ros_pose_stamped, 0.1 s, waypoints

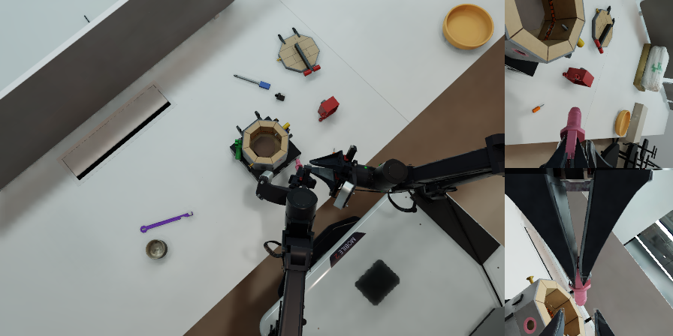R 271 -49 222, 80 59 12, 27 -52 81, 24. L 283 -11 241, 53 -62 -58, 27 -52 81, 5. Camera 204 200 1200, 17 -13 -98, -69 -73 -2
right_pose: {position: {x: 0.2714, y: -0.0486, z: 0.2220}, orientation: {x: 0.465, y: 0.476, z: 0.738, w: 0.116}}
right_gripper: {position: 0.0243}
left_pose: {position: {x: 0.2825, y: -0.0115, z: 0.2414}, orientation: {x: 0.852, y: 0.251, z: 0.186, w: 0.419}}
left_gripper: {position: 0.0053}

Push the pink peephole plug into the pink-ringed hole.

right_pose: {position: {x: 0.2650, y: -0.0549, z: 0.2255}, orientation: {x: 0.463, y: 0.476, z: 0.739, w: 0.118}}
right_gripper: {position: 0.0256}
left_pose: {position: {x: 0.2824, y: -0.0114, z: 0.2415}, orientation: {x: 0.853, y: 0.249, z: 0.191, w: 0.417}}
left_gripper: {position: 0.0000}
